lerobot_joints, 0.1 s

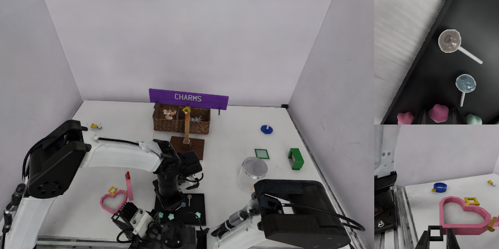R joints 89 126 60 63 24 -1, 78 155 141, 42 91 -4, 91 -42 4, 16. L joints -62 124 90 -56 0 -4, 188 40 19, 0 0 -100, -85 -52 0, 28. Camera -163 -11 691, 75 0 -67, 2 -100 2
{"right_j1.pos": 89.0, "right_j2.pos": 125.6, "right_j3.pos": 59.9, "right_j4.pos": 62.7, "right_j5.pos": 23.9, "right_j6.pos": -1.1, "right_grip.pos": 17, "left_j1.pos": -62.5, "left_j2.pos": 124.2, "left_j3.pos": 89.8, "left_j4.pos": -55.5, "left_j5.pos": 0.3, "left_j6.pos": -4.4, "left_grip.pos": 30}

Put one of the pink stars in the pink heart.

{"right_j1.pos": 89.0, "right_j2.pos": 125.6, "right_j3.pos": 59.9, "right_j4.pos": 62.7, "right_j5.pos": 23.9, "right_j6.pos": -1.1, "right_grip.pos": 4, "left_j1.pos": -62.3, "left_j2.pos": 124.1, "left_j3.pos": 89.3, "left_j4.pos": -54.9, "left_j5.pos": 0.3, "left_j6.pos": -4.4, "left_grip.pos": 30}
